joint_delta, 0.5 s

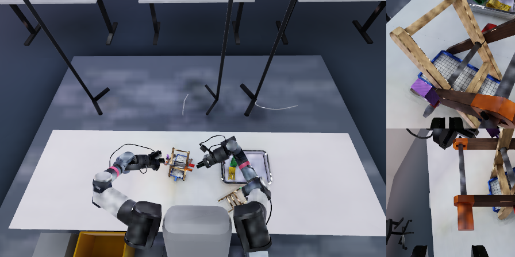R joints -57 -31 21 -69 -103 86 -119, 355 -6 220, -29 86 -42, 63 -16 -76, 35. L joints -61 76 -75 -75 -10 -41 25, 412 228 150, 28 -77 -57, -94 -34 0, 0. Camera -103 4 1400, 53 2 -85, 2 -100 -1

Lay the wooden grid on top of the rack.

R607494472414571455506501
